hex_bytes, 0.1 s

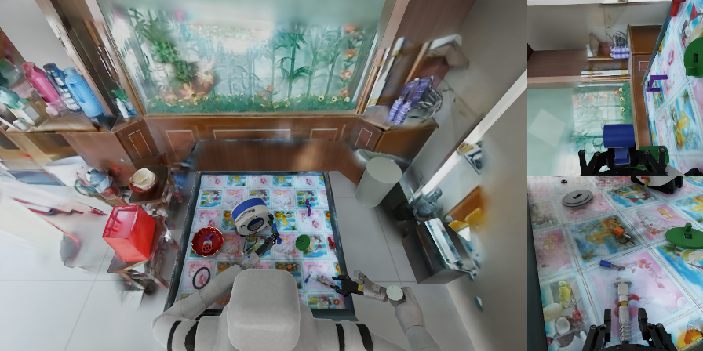R 343 1188 327, -80 49 34, 39 -1 92, 33. L 71 1084 510, 71 0 70, 0 100 0, 16. Camera 1237, 1 77 64, 100 -1 0

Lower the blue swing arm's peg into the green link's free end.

8008008008008008008807FB8197FB800800800FFF
